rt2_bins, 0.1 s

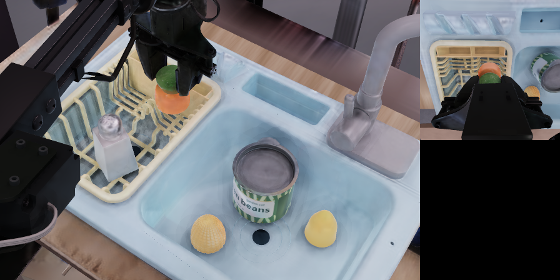R 358 86 135, -1 0 -100, -4 -100 0, 28. Camera 28 -172 571, 51 33 -79, 54 -84 0

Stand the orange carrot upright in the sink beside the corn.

0 128 128 128 128 128 128 146
